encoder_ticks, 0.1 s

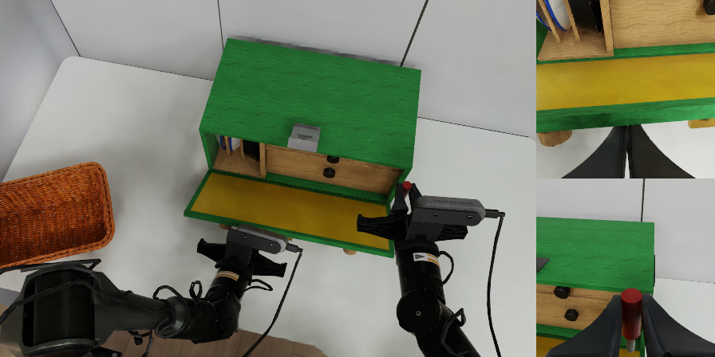R joints 27 69 -34 55 -23 -48, 362 -208 275, 95 11 -29, 11 -99 0, 15. L joints -66 106 -43 -83 -51 38, 294 39 114, 84 -8 -53, -10 -100 0, 0. Camera 12 -48 990, 42 8 -91, 20 -98 0
2360,2828,1663,2676,1787,1498,15,1296,3259,1563,1101,1466,2475,0

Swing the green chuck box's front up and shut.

2360,2828,1664,2676,1787,1498,0,1359,3215,1497,1086,1475,2594,0
